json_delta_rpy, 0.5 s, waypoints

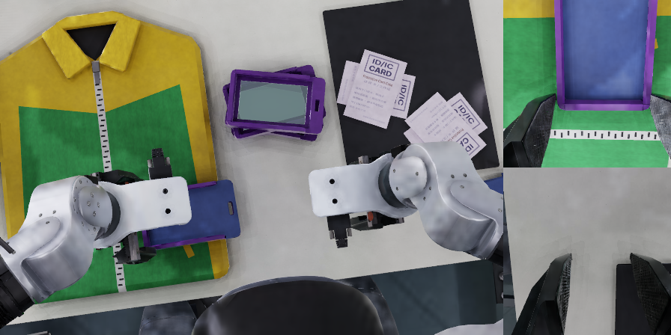R 183 -107 41, 1 38 -93, 100 -1 1, 43. L 192 120 49, -1 -31 -95, -100 -3 2, 66. Camera 93 17 987, 15 -2 -99, -14 -99 0

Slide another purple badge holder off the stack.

{"right": {"position": {"x": 72.9, "y": 36.7, "z": 30.5}, "rotation": {"roll": -4.3, "pitch": 0.5, "yaw": -6.9}, "grip": 0.85}, "left": {"position": {"x": 40.5, "y": 133.7, "z": 6.5}, "rotation": {"roll": -2.8, "pitch": -1.3, "yaw": -1.2}, "grip": 0.63}}
